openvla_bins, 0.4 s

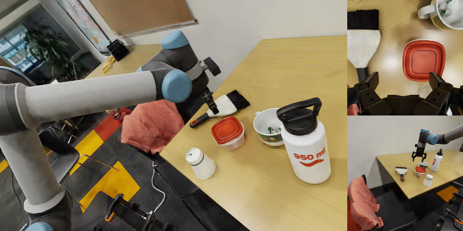R 144 -38 765, 51 65 57, 17 57 -80, 85. Camera 655, -51 -65 -56

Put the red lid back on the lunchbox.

done
